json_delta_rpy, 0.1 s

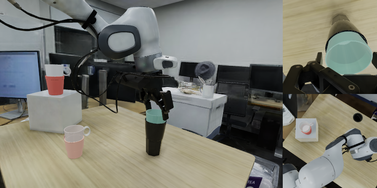R 611 -335 145, 25 -9 -97, 34 94 0, 87. Camera 137 -593 336, 80 56 -21, 58 -81 5

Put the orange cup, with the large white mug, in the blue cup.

{"arm": {"position": {"x": -4.4, "y": 7.7, "z": 11.9}, "rotation": {"roll": -0.5, "pitch": -1.3, "yaw": 0.3}}}
